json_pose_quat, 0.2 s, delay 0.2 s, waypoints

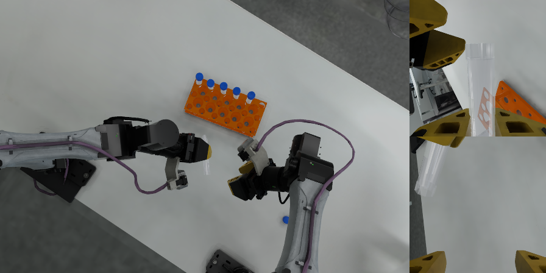R 234 -136 139, -38 61 -70, 79 -19 -59, 51. L 240 -35 153, 31 -77 -56, -27 50 -82, 13. Camera 211 -50 971, 8 5 -100, 55 -84 0
{"right": {"position": [0.234, -0.136, 0.139], "rotation": [0.389, -0.771, -0.504, -0.011], "gripper": 0.051}, "left": {"position": [0.240, -0.035, 0.153], "rotation": [0.074, -0.198, 0.862, -0.462], "gripper": 0.013}}

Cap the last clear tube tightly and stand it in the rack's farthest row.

{"right": {"position": [0.238, -0.193, 0.117], "rotation": [0.267, -0.750, -0.603, -0.054], "gripper": 0.052}, "left": {"position": [0.223, -0.033, 0.125], "rotation": [-0.050, -0.198, 0.906, -0.371], "gripper": 0.000}}
